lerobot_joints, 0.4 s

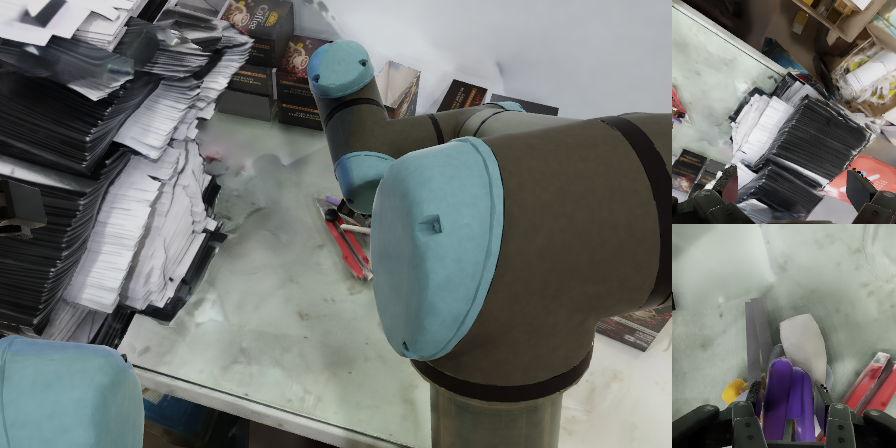R joints 86 -66 106 -135 -103 -44, 595 -175 54, 5 -22 -97, -64 74 -20, 46. L joints 72 -128 111 -104 -83 -16, 373 262 441, 51 -3 -86, 1 100 -3, 88. Camera -22 74 893, 58 -17 -80, -28 -96 0
{"right_j1.pos": 86.2, "right_j2.pos": -65.6, "right_j3.pos": 106.0, "right_j4.pos": -134.9, "right_j5.pos": -102.8, "right_j6.pos": -43.6, "right_grip.pos": 52, "left_j1.pos": 71.5, "left_j2.pos": -127.6, "left_j3.pos": 111.0, "left_j4.pos": -104.1, "left_j5.pos": -82.6, "left_j6.pos": -15.9, "left_grip.pos": 100}

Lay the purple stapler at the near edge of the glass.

{"right_j1.pos": 86.1, "right_j2.pos": -65.7, "right_j3.pos": 106.1, "right_j4.pos": -135.2, "right_j5.pos": -102.6, "right_j6.pos": -43.7, "right_grip.pos": 0, "left_j1.pos": 71.5, "left_j2.pos": -127.6, "left_j3.pos": 111.0, "left_j4.pos": -104.1, "left_j5.pos": -82.6, "left_j6.pos": -15.9, "left_grip.pos": 100}
